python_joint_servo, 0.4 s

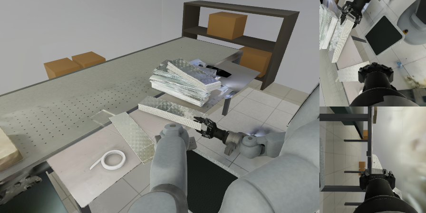R joints -79 68 -6 100 -73 -32 15, 497 -112 18, 100 9 0, 0 1 100, 64. L joints 0 -21 64 -117 11 19 41, 452 176 2, 40 -31 -87, -73 47 -50, 0. Camera 67 611 688, 57 -60 -57, -73 -69 0
right.servo_j([-1.379, 1.184, -0.107, 1.751, -1.280, -0.554, 0.254])
right.gripper.move(0.064)
left.servo_j([0.008, -0.366, 1.115, -2.036, 0.192, 0.330, 0.718])
left.gripper.move(0.000)

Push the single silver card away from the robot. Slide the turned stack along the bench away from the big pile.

right.servo_j([-1.403, 1.138, -0.091, 1.772, -1.249, -0.512, 0.274])
left.servo_j([0.000, -0.395, 1.108, -1.998, 0.184, 0.320, 0.727])
